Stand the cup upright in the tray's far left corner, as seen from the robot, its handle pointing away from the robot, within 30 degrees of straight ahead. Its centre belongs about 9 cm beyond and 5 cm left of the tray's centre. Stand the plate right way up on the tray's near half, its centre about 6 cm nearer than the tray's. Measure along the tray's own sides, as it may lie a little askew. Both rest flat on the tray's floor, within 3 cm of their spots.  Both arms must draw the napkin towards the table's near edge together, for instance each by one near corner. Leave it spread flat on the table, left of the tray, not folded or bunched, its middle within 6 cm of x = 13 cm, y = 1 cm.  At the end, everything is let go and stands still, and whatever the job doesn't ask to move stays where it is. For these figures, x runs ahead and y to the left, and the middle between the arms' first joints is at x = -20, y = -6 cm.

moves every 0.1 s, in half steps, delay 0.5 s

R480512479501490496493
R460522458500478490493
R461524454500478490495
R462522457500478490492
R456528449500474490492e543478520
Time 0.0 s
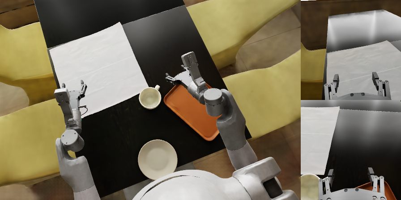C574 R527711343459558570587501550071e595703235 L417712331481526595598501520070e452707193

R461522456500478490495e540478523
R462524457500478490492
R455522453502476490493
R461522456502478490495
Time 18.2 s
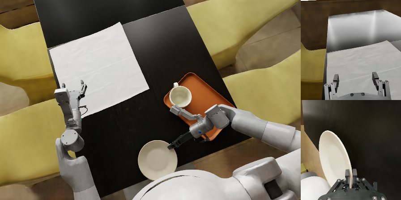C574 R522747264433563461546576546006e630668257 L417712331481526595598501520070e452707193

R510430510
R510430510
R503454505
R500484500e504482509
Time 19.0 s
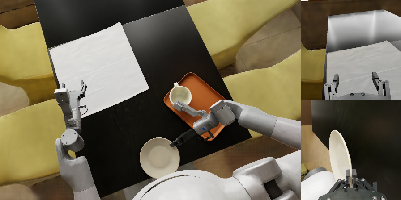C574 R524734266434564461546576546004e633659259 L417712331481526595598501520070e452707193

R498496500
hold
hold
hold
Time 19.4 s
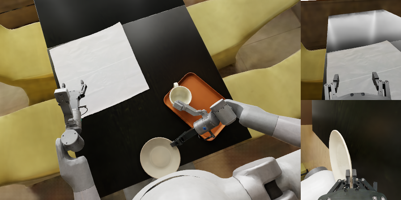C574 R524734266434565461546575547004e634657260 L417712331481526595598501520070e452707193

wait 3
R525498516500502500497
R550498532500506500497
R570508544503508497497
R546508525
R546508525501504496497
R554502533500506500497
R570508544501508496497
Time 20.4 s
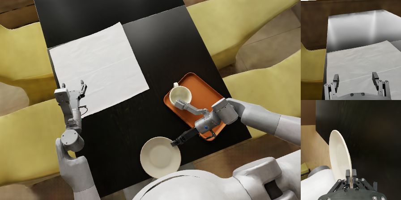C574 R526731268432563461545577545004e635654260 L417712331481526595598501520070e452707193

R545508526
R546508525501504496497
R555502531498506500497
R571508540499508496497
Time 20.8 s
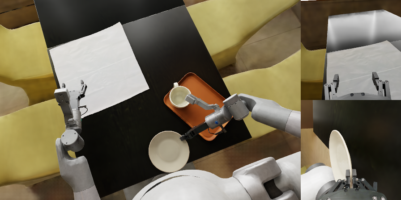C574 R536731274431563464547577544004e636644261 L417712331481526595598501520070e452707193

R546508525
R546508523501504496497
R557504529500504500497
R571506540501506496497
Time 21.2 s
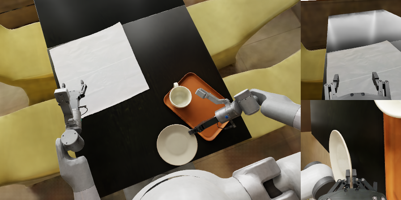C574 R545731280429563467548577542004e637636262 L417712331481526595598501520070e452707193

R546506525501506496497
R543506526500506498497
R554504533498506500497
R568506544500508498497
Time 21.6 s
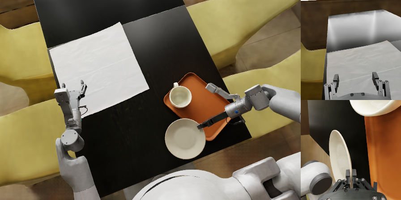C574 R555731286428563469550577541004e636631263 L417712331481526595598501520070e452707193

R541504526
R538506531500504498497
R548504541498506498497
R555502557500510498497
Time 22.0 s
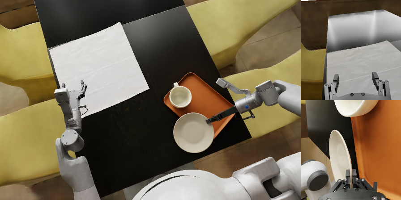C574 R565731292428563472551576539004e636629263 L417712331481526595598501520070e452707193

R533500536
R531508538
R538516549500506500497
R539518564502510500497
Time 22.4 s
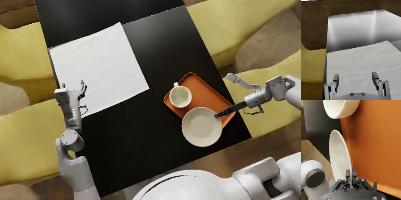C574 R575731299427563474553576537004e636631263 L417712331481526595598501520070e452707193

R521508542502506500497
R507520524
R508536512
R506540510
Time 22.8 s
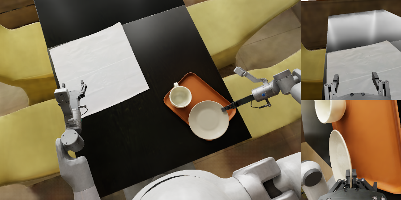C574 R583732306427564476555576535004e637637262 L417712331481526595598501520070e452707193

R504532509
R505528507500504500497
R507528504
R508526502
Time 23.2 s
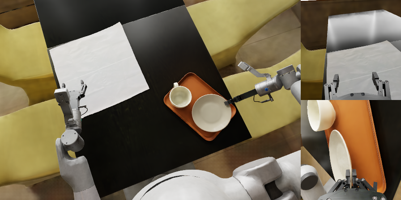C574 R587736313426564478556576534004e635648262 L417712331481526595598501520070e452707193

R508524500
R512518503501500496515e495500511
R518512504499500496515e495496513
R519506506499500496512
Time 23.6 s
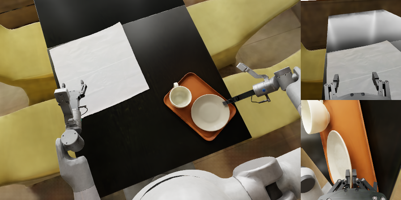C574 R587741315425563480555577533005e634655263 L417712331481526595598501520070e452707193

R513504505
R506506499
R507508497
R507508497
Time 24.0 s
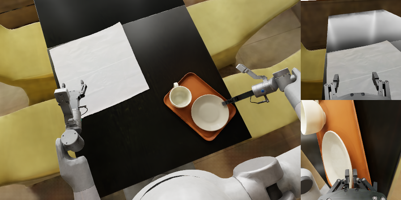C574 R588744315425563480555577533012e632656264 L417712331481526595598501520070e452707193

R505508497
R502504498
hold
hold
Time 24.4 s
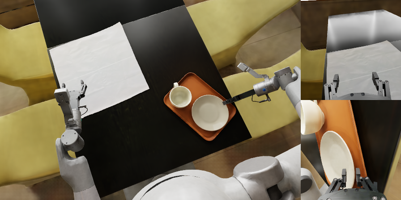C574 R590744316425563480556576534019e632656265 L417712331481526595598501520070e452707193

hold
R509474504502496500500 L500508490496506501500
R516444510506492501500 L498518479492512500500
R513450515508494502500 L494514482494508501500
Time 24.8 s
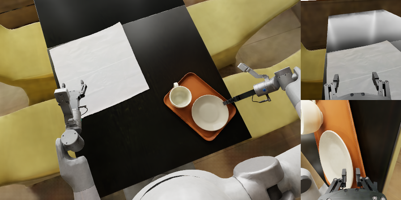C574 R590744316426564480556576533019e632655265 L417712331481526595598501520070e451707193

R486458507508490500500 L495512485496504501495
R456452503512484501500 L500512484496508501495
R448442505514482503500 L496516481494508501500
R464458504510488502500 L495510487496506501500
R457472507514484501505 L499512485494508501500
R441474507518478502505 L498516481494508501500
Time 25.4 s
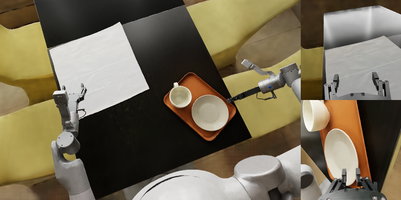C574 R592737317426564479554575538019e633649266 L417715328486529595599502514070e448706190

R437472508518478504500 L496516481494508501500
R433480508518478504500 L496516481494510501495
R426486508520476504500 L495518478492510500495
R433488508516480503500 L494518480492508500500
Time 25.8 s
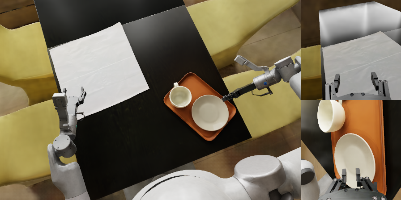C574 R583729317428566476549572549020e635644265 L417717325491533594600503508066e446705188

R435486508518480504500 L496516481494508501500
R430486509520476504500 L497518479494510501500
R435486506517478506500 L496518481494508501500
R433486506515478505507 L494518480491508502494
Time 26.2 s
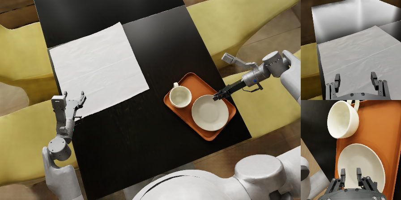C574 R571726318432568472539565565024e634646266 L417720322498537593600503501064e442704185

R430488509518476502507 L497518479491510502494
R433486506516478503500e479508528 L496516481494508501500
R436486504516478503500e479504530 L496516481494510501500
R433488508520476502500 L497518479492510500500
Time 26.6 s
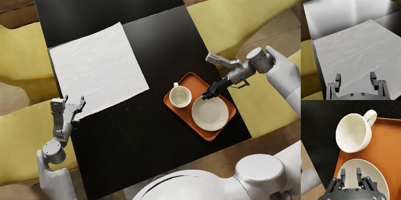C574 R558725319436570470527558577024e631650270 L417723318504541591600504494062e438701182

R434486504517478506500 L494516482494508501500
R436488504515478505500 L498516481494510501495
R431490505518476502500 L499520477492510500495
R436490504516480503500 L498518481494508501500
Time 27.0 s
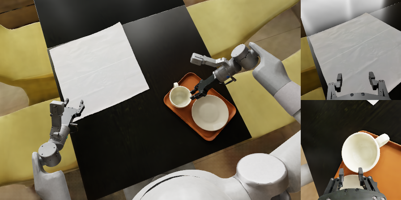C574 R546724320440573468514549586030e626655275 L417726314509545589599504487057e434699180

R437494506516478503506e465496535 L498518481494510501500
R432502510518476502506e456494541 L498520479492512500500
R440500511516480503500 L496514483494508501500
R443506516516480503500 L497512485494508501494
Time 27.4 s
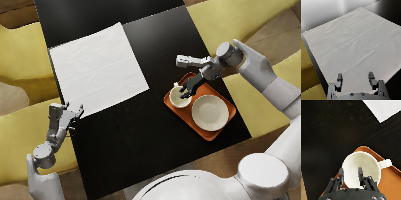C574 R533723321444576468499538593030e621657281 L416729310515550585598504480054e430697179

R440518521518478502500 L498516481494510501494
R439516515516478503500 L496514483493510503500
R445522518514480503505e446494533 L498512483493508503500
R447532527514482501505e441490534 L498512483494508501500
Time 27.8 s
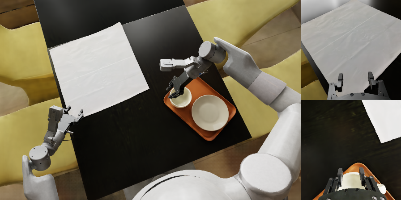C574 R520723322447579468483527595035e612659288 L416733306521554582596503473053e427694178

R450534530515482499500 L498514483494510501500
R465522519510488500500 L496510489496506501500
R472520514508490502500 L495506493498504502495
R477522520508490502500 L500508492498504502495
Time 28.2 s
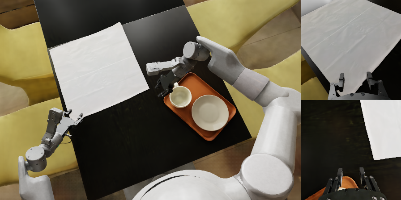C574 R509727325450581470468515594036e602661293 L416735303526558578594502467048e424692177

R476522517506492501500e464492515 L498508491496504501500
R480518514506494501500e471486512 L499506494
R487512513506494499500 L497504495498504500500
R490508510 L499504496
